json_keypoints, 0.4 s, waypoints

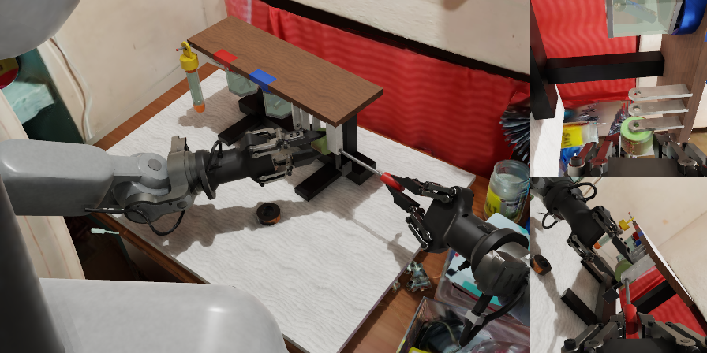R 438 -245 159, 79 59 -16, 46 -40 79, 15. L 522 -141 158, 23 -97 10, -9 8 99, 35. Camera -123 -199 736, 69 16 -70, 12 -99 -12
{"right": {"points": [343.1, -316.2, 177.8, 429.7, -237.8, 144.9, 445.8, -251.9, 172.5]}, "left": {"points": [494.1, -25.4, 145.7, 519.5, -139.1, 185.5, 524.4, -143.8, 130.6]}}

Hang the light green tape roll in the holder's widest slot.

{"right": {"points": [347.5, -310.6, 177.8, 437.5, -235.2, 150.9, 446.7, -243.3, 166.7]}, "left": {"points": [495.0, -25.9, 145.3, 521.1, -139.9, 181.4, 525.3, -143.9, 134.0]}}
